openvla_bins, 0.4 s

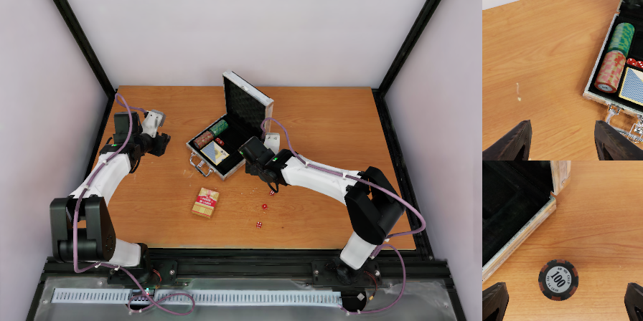R 86 3 982, 6 -14 99, 100 7 -5, 84. L -263 -79 983, 25 -27 93, 93 32 -16, 46. Camera 952, -1 -52 -85

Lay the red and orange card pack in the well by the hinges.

95 145 126 126 131 134 245 119 131 122 127 122 122 132
